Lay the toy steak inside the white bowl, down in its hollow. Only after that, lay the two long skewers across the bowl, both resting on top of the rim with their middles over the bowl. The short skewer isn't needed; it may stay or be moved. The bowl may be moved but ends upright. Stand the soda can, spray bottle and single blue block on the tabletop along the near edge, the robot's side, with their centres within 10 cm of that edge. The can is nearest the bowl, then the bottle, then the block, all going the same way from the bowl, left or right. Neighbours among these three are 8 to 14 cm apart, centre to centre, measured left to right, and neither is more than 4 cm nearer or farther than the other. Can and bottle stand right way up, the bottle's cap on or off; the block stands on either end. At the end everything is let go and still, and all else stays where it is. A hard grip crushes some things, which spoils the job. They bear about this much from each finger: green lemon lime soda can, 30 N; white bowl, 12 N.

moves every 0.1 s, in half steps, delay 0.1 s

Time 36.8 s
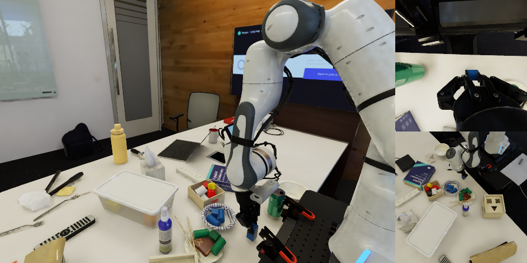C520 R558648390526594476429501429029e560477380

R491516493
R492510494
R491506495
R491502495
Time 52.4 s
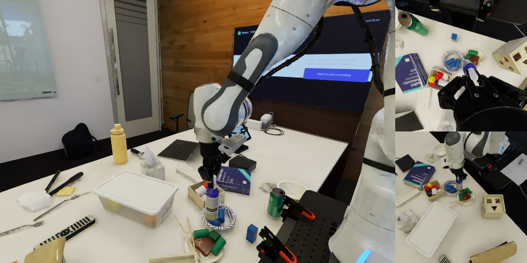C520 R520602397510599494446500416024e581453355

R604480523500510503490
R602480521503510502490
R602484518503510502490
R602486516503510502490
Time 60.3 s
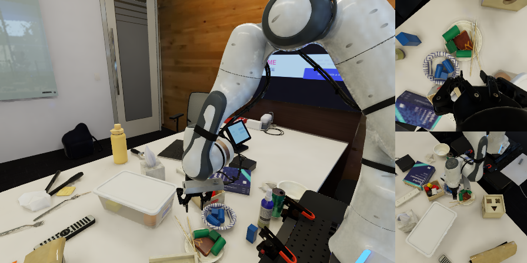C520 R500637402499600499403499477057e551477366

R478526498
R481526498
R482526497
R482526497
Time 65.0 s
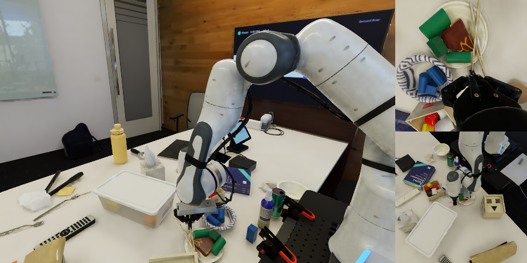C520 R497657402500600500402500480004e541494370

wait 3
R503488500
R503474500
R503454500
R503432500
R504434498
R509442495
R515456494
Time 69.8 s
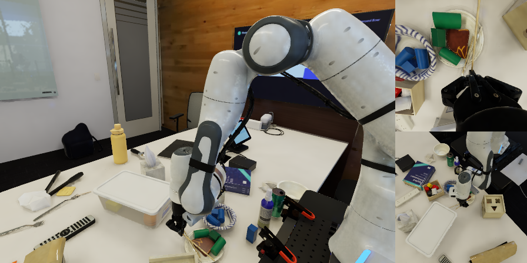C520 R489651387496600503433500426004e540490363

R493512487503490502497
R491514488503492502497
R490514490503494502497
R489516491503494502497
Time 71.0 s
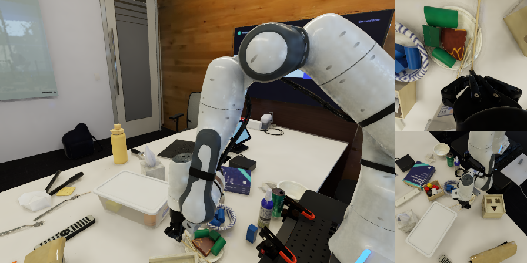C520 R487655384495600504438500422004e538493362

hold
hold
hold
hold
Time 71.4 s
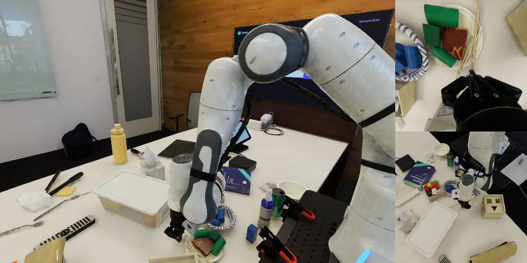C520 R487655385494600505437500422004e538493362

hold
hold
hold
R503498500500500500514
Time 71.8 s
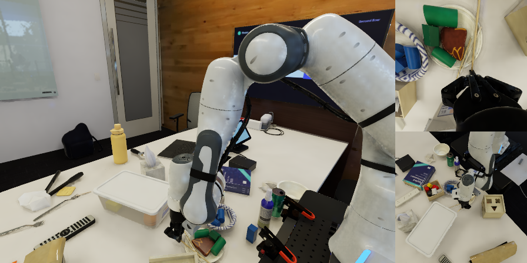C520 R487655384494600505437500422004e538493362

R503498500500500500512
R501498498500500500511
hold
hold
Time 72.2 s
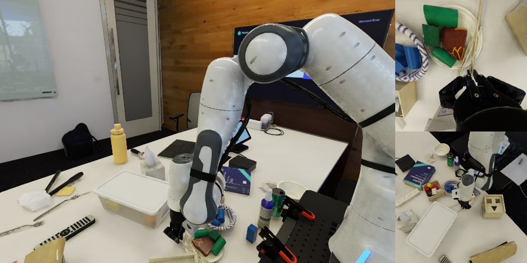C520 R487655385494600505437500422016e538493362

hold
hold
hold
hold
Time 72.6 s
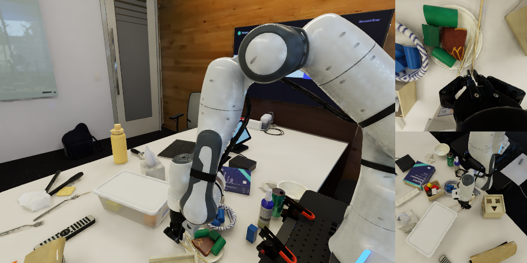C520 R487655384494600505437500422016e538492361

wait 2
R502478501
R502456501
R507448498498518499500
R513444493498532499500
R523454487497544498500
R528466484495550496500
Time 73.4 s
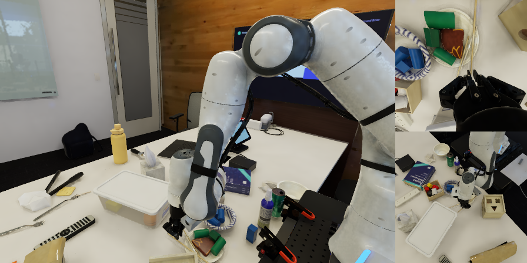C520 R487649385493600506429499430016e540489360

R529478482494554495540
R529486482494554495540
R528490484492554497540
R525490484492554497540
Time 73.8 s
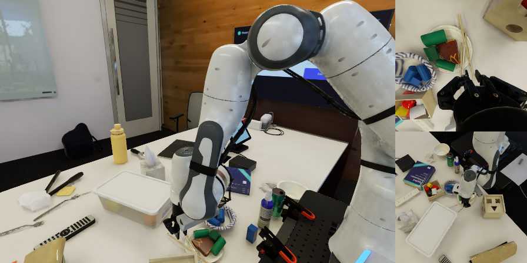C520 R490648383495600506413498451038e540486356

R525490484492554497540
R522488484492556497539
R523488483492556497530
R523488480492556497520
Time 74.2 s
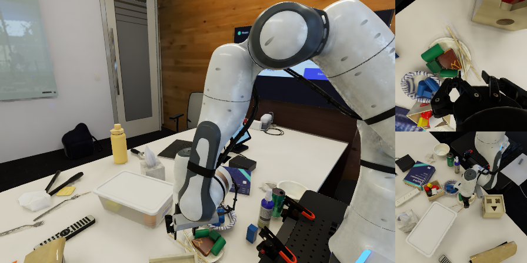C520 R493648382496600506403497477075e540486354

R523488480492554497511
R523488480492554497500
R523488480492554497500
R523490477492554497500
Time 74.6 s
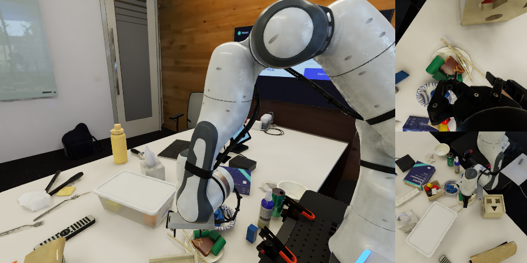C520 R496648381497600505400497504086e540485352

R523490477492554497500
R521490476491554498500
R521490476491556498500
R521490476491556498500
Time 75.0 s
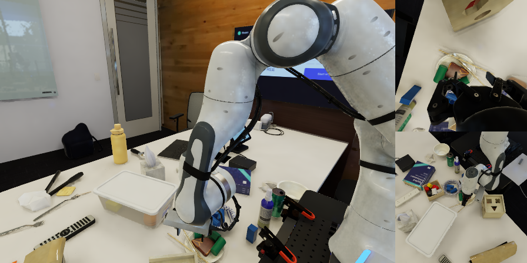C520 R499648380498600505405497531086e540485350

R521494476491554498500
R521496476491554498500
R520500478490554500500
R522506479490554500500
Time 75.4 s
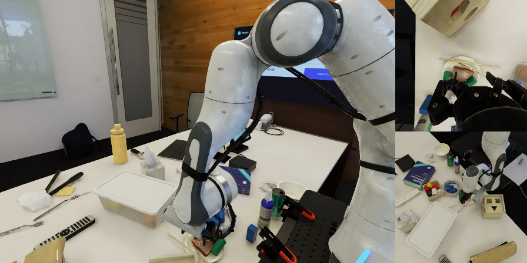C520 R502648379499600504417497556086e540485348

R518512481490544500500
R513518480490534500500
R509522482490526500500
R505524484492518501500
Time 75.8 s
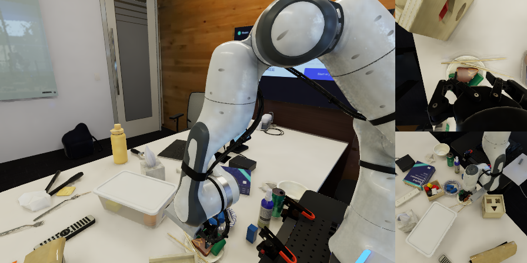C520 R505649379500600503429498570086e539485348

R503526487492512501500
R497528490493508502500
R495528494494506501500
R492530494496504502500
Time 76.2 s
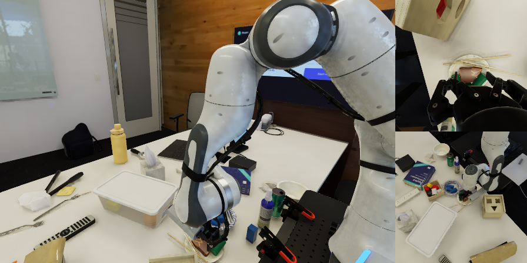C520 R508651378501600502432499573086e539486350

R488526493496504502500
R485522491495502504500
R483516492495502504500
R482514491495502504500
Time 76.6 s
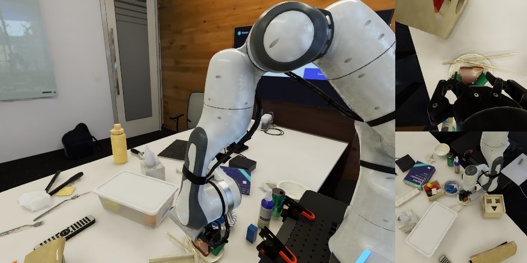C520 R508653379502600502432499574086e538487351

R483512492495502504500
R483512492495502504500
R488512493
R492510497
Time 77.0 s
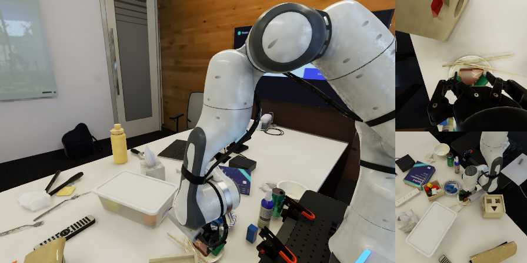C520 R507654378500600501433500575086e538488352

R496506499
hold
hold
hold
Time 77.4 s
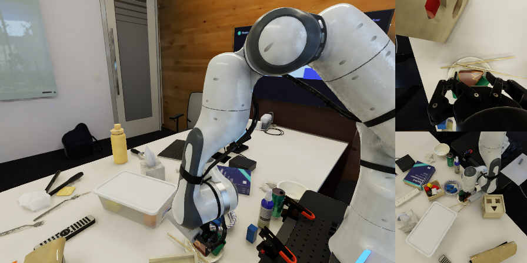C520 R506655378500600500433500574086e538489353

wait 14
R503498502
R503498502
R508500506
R513504510500504500500
R511508509
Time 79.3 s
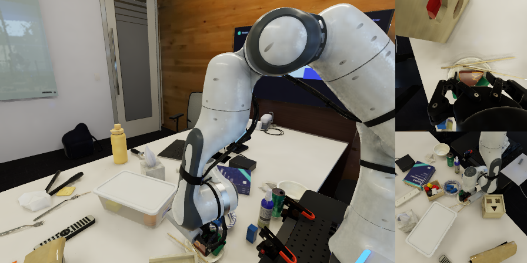C520 R507655378500600500433500574086e538489353

R508514509
R504518505
R502522504
R502528501
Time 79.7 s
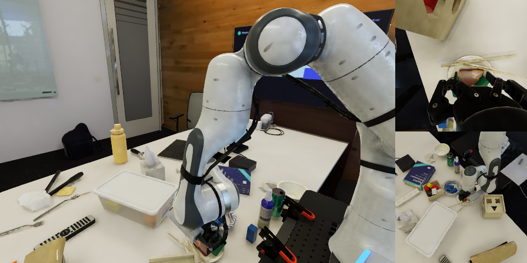C520 R508655379500600501434499575086e538489353

R500532500
R498530499
R497526500
R493522502
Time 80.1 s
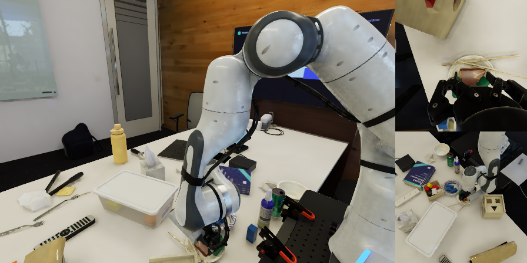C520 R509656379501600501434500575086e537490354

R492520501
R490520503
R490520503
R490518503497500500460
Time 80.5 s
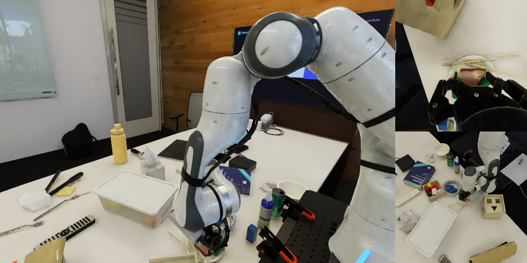C520 R509657378500600501434500575086e537491355

R493514502499500502460
R494508501500500500460
R497504498500500500460
R497506498500500500460
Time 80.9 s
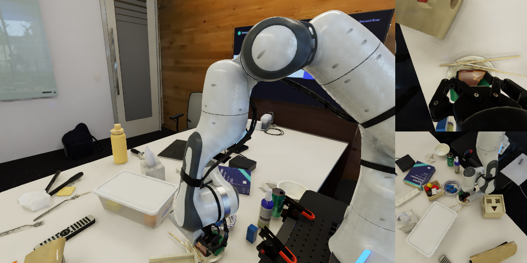C520 R508658379500600500434500575078e537492356

R497506498500500500460
R497506498
R497506498
R497506498
R500506497
R501502496
R501498496
R502492494
R502488494
R501482493
R501476493
R502468491
R500460490
R503448490
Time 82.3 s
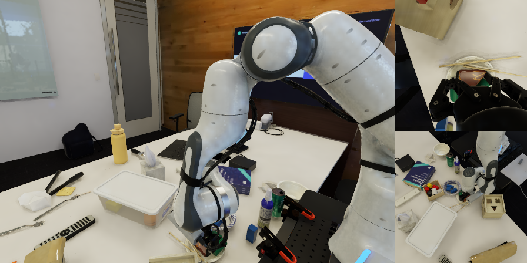C520 R507658379499600500434499575078e537491356

R506438489
R510430490
R514426488
R517436488
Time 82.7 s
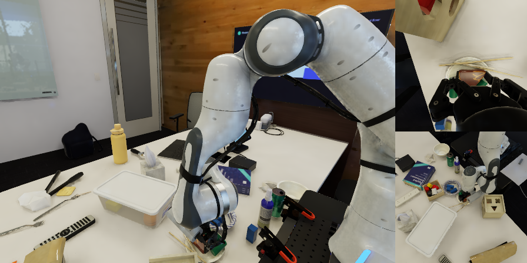C520 R506653380498600501433498574078e538489354

R518448486495504496490
R519460485495504496490
R520470488496504495490
R520472488
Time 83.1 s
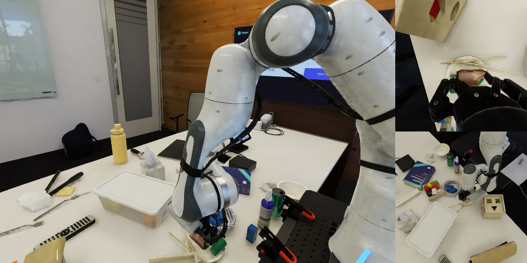C520 R506650380498600501433498574078e540485352

R518474486
R513474487
R507480491
R504488495
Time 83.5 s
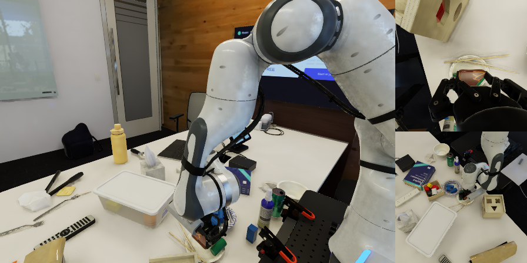C520 R508647378500600500434500576078e541483350

R502496501
R502502504
R499506504
R498506503
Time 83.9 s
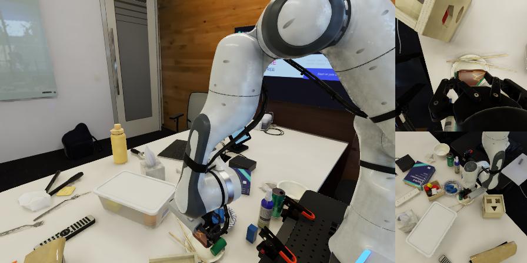C520 R508646378501600500434501575078e542481349

R496506502
R496506502
R496506502
R498506503
R498506503
R498506503
R496506502
R496506502
R496506502
R496504502
R499502502
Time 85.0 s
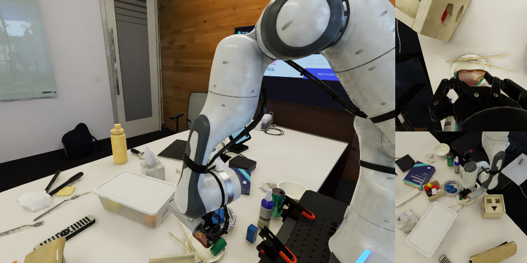C520 R508647378501600500434501575078e542482349

hold
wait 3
R511484509
R523470523
R542462543502498501490
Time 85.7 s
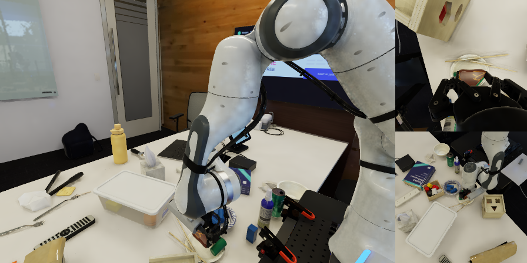C520 R508647379501600500435501576078e542482350

R560454557502494501490
R574450568500488500490
R580450570499482502490
R580452567500474503490
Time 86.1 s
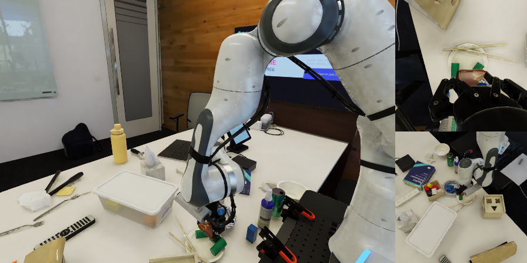C520 R516644388501600500433501574078e546479356

R579456564500470503490
R577460560500468503490
R575462556502466501490
R574464558502462501490
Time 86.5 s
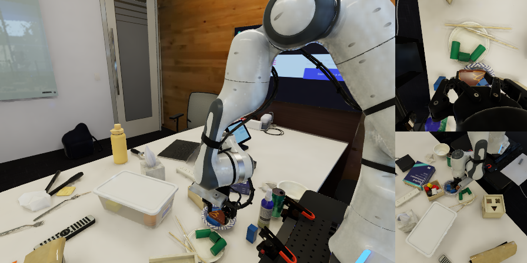C520 R527641400501600499423501564078e552476365

R573466556502462501490
R574468558502460501490
R574468558500458503490
R574470558500458503490
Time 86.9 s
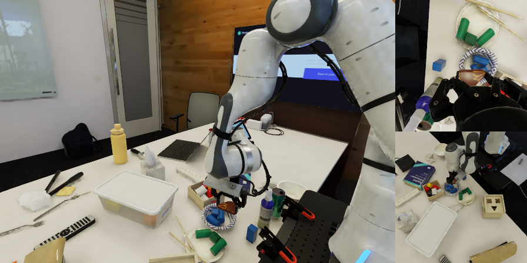C520 R537639410501600499413501548078e559474373

R574470558502456504490
R573470556503456502490
R573470556502456501490
R572470554502454501490
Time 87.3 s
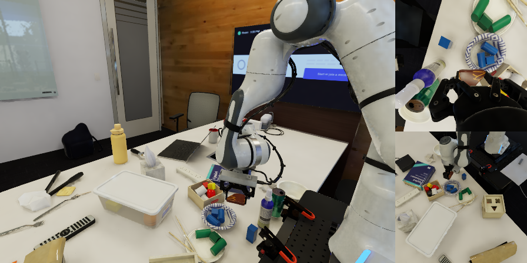C520 R547637420500600499404501529078e566472380

R574472555502454501490
R577472554502454501490
R577472554500454500490
R575474553500456500490
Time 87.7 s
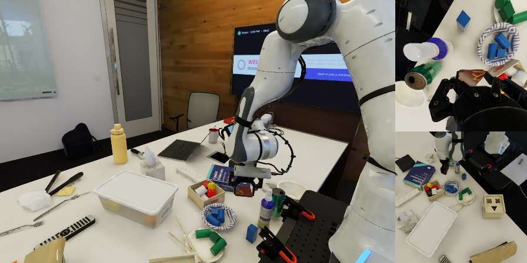C520 R558636430500600500400500508078e574471386

R575474553499456502490
R578476550497456500490
R580476550497456500490
R581478545499458502490
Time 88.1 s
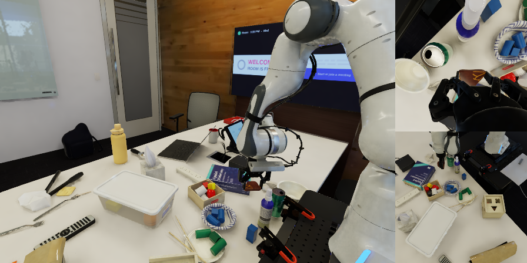C520 R570634439500600500401500486078e583471390

R582480541499458502490
R583482534499460502490
R584482529497460500490
R583484524497462500490
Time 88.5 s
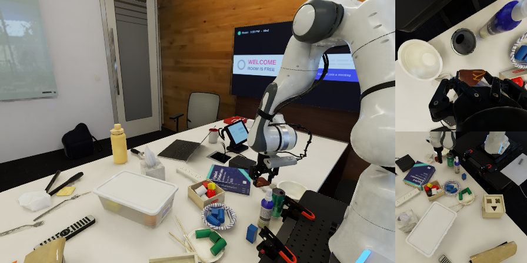C520 R584633445500600500405501468078e592470393

R585484521499464502490
R586486516499466502490
R590488511499468502490
R589490509499472502490
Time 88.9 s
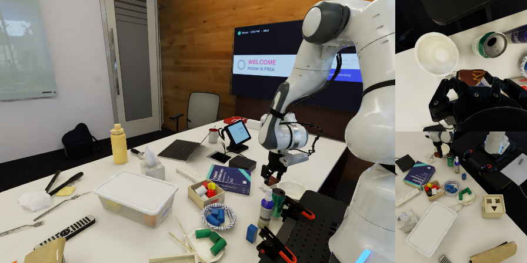C520 R598633449500600500412500453078e601470395

R589494506499478502490
R589498503499484502490
R584502502500490500490
R560504501498494499490
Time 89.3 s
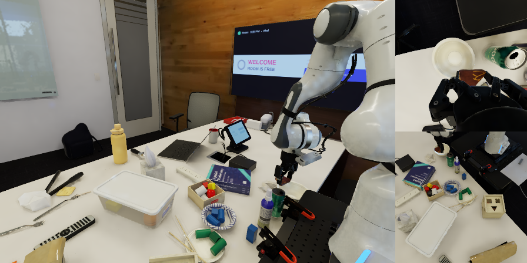C520 R612633450500600500416500446078e609470396

R547510501
R539516502
R537518501
R539520502
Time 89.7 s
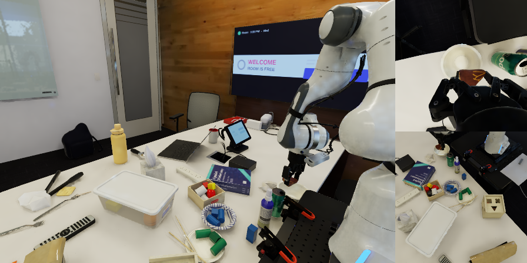C520 R619634450500600500416500446078e614471396

R532516502
R523516503
R518516503
R515518504
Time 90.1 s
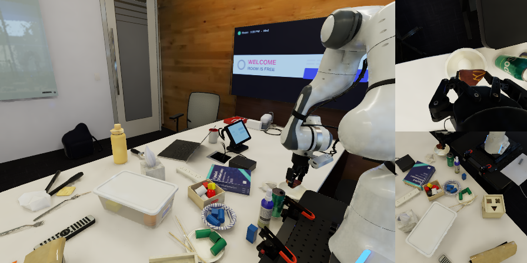C520 R623636449500600499416500446078e616473398

R515518504
R515520504
R516518505
R512514507
